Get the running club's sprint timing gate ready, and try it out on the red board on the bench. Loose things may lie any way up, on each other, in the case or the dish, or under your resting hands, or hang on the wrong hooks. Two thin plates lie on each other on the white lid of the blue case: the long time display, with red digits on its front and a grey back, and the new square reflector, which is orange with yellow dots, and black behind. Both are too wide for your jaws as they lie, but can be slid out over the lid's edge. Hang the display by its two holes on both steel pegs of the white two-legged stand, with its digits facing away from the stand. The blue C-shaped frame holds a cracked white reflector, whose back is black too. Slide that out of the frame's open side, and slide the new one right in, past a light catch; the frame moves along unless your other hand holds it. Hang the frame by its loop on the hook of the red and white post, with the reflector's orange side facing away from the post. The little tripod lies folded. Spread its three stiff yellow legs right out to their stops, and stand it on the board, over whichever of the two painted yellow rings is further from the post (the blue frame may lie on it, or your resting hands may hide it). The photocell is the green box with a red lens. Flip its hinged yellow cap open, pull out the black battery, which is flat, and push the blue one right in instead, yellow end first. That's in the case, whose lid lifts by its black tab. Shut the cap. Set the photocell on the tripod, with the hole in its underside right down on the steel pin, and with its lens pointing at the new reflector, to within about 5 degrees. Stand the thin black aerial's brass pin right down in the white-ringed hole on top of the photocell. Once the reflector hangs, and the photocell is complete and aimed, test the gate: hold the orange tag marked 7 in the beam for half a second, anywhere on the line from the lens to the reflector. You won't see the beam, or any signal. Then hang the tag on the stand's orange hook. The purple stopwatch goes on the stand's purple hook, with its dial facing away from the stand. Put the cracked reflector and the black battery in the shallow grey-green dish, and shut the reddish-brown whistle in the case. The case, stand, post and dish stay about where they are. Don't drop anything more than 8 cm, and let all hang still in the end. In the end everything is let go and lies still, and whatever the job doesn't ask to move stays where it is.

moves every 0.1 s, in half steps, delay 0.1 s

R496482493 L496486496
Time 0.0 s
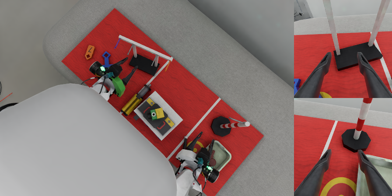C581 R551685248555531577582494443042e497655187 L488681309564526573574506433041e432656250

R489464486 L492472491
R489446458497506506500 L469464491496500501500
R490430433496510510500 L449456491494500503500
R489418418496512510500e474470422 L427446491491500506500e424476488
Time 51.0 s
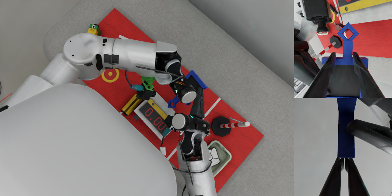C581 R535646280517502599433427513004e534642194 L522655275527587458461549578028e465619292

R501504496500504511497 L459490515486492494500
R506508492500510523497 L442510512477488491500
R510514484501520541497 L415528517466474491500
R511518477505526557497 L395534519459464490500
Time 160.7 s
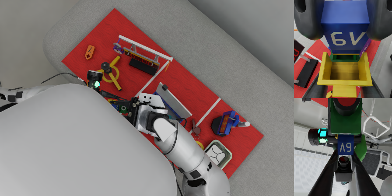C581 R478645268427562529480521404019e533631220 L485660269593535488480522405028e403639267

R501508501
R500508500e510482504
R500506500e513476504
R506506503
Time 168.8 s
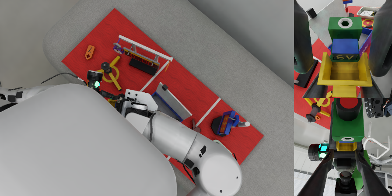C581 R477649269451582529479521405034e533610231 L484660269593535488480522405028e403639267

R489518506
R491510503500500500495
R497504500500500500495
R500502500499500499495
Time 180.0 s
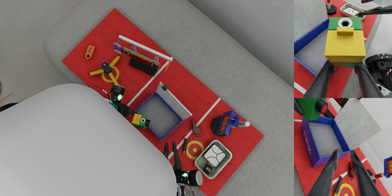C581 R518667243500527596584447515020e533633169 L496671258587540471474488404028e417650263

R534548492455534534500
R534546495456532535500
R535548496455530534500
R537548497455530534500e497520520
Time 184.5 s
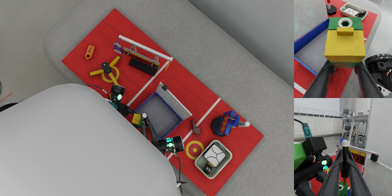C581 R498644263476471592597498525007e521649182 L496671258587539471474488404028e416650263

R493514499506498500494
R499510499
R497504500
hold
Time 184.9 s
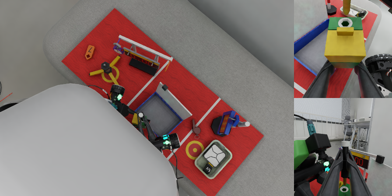C581 R496646263474466590596497526007e519651184 L496671258587539471474488404028e416650263

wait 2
R500502497503498503494
R500504497
R500506497504498501494
R500506497
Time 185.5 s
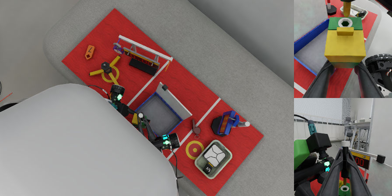C581 R496646263474464589596497527007e519651184 L496671258587539471474488404028e416650263

R500506500
R500504500
R500504500
R499504499
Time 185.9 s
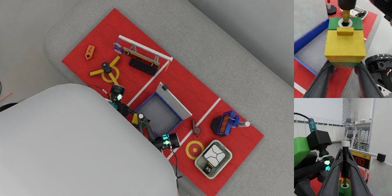C581 R497647263474463589596497527007e518651184 L496671258587539471474488404028e416650263

R499504499
R501506499
R501506499
R499506499
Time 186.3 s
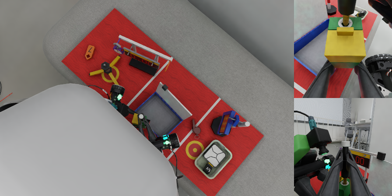C581 R497648262473462589596497528007e518651184 L496671258587539471474488404028e416650263

R499508499
R501506499
R501504499
R501504499
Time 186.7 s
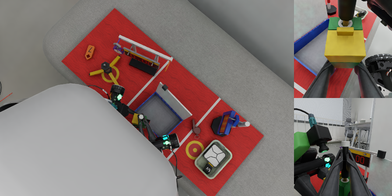C581 R497649262473462589596497528007e518651184 L496671258587539471473488404028e416650263

R501506499
R501508499
R501508499
R500506500
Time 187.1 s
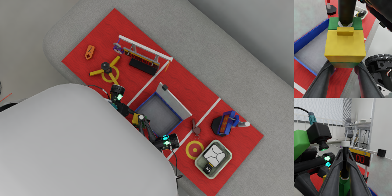C581 R497650262473462589596497528007e518651184 L496671258587539471473488404028e416650263

R500506500
R500506497
R500508497
R501508499
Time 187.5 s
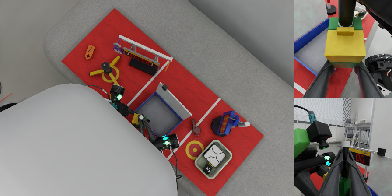C581 R497651262473462588596497528007e518651185 L496672258587539471473488404028e416650263

R501506499
R501506499
R501506499
R501506499
R501506499
R501506499
R501506499
R501506499
R501506499499500501518
R501506499499500501518
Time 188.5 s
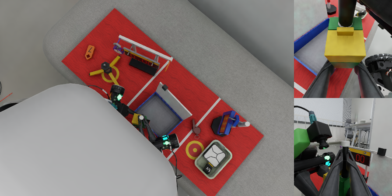C581 R497651262473461588596497528009e517651185 L496672258587539471473488404028e416650263

R500504500499500499512
hold
hold
hold
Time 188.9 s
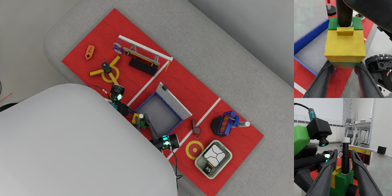C581 R497652262473462589596497528023e518651184 L496671258587539471473488404028e416650263

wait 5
R504506484
R509514469
R520520455496502501500
R533522448492502500500
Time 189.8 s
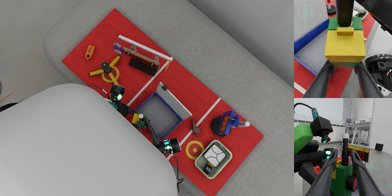C581 R498654258473462589596497527023e519650181 L496671258587539471474488404028e417650263

R554524438480502497500 L496502507500512494490
R573526431472504494500 L494504514501524490490
R582528424468504493500 L483504534506540486490
R585530421467504496500 L473504547507554482490e518464592
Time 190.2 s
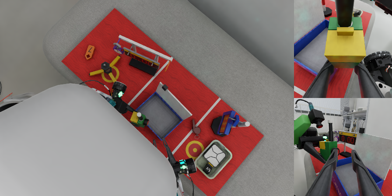C581 R509658246475475593597498526023e524643171 L495672259586536463464489407028e417650266

R585530421466504494500 L457498559513548490490e512432615
R585530421468504493500 L445492563517540500490
R585528421468504493500 L432484573518524510490
R584528423466504494500 L427476580521508516490
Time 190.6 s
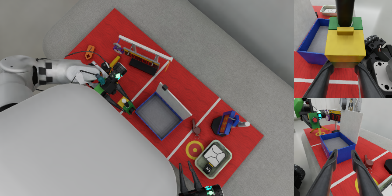C581 R530665228477502597597500523023e532628163 L484671271569534436432498427028e418635287

R572524434472504494500 L430472589518488516490
R561520445477504494500 L436468600515472516490
R540512463486502497500 L456474595510468510490
R524506479492500500500 L474480588506468503490
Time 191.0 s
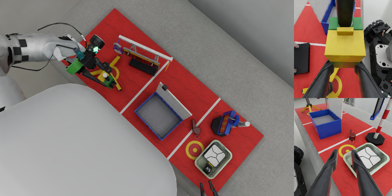C581 R544670214480522595598500520023e534622162 L470665291571548448441500419028e412619293

R511504492 L487492564503478500490
R504500499 L494502542503486500490
L498512518500494500490
L500520503
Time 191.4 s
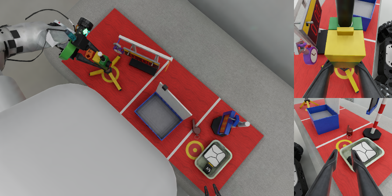C581 R546671213480525595598501520023e534621162 L467664303577550461454501411028e412616293

L501514499
L501504499
hold
hold
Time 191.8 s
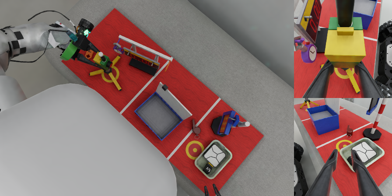C581 R546671213480525595598501521023e534621162 L467666303577550460454501411028e413618294

L500502500
L499502499
L499504499
L499506499
L500508500
L501506499
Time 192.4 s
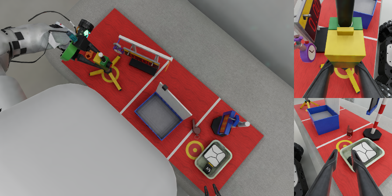C581 R546671213480525595598501521023e534621162 L467667303577550460454501411028e413618294

L501504499
L500506500e507492507
L500508500e508492506
L503502503
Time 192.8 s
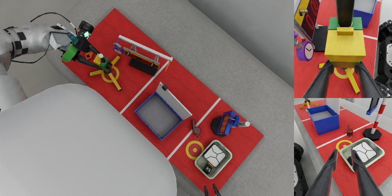C581 R546671213480525595598501521023e534621162 L467669303577550460454500411028e414618294

L500504500
L500506500
L501506499
L501506499
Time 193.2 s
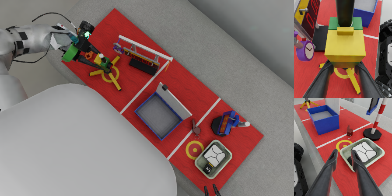C581 R546671213480525595598501521023e534621162 L467669303577549460454501411028e415618294

L500508500
L500508500
L500506500
L499508499e508494506
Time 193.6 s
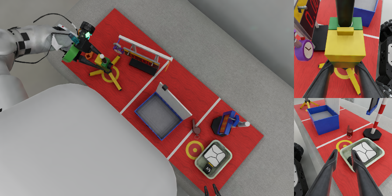C581 R546671213480525595598501521023e534621162 L467670303578549460454501411028e415619295

L499510499e510494507
L500500500500500500490
hold
hold
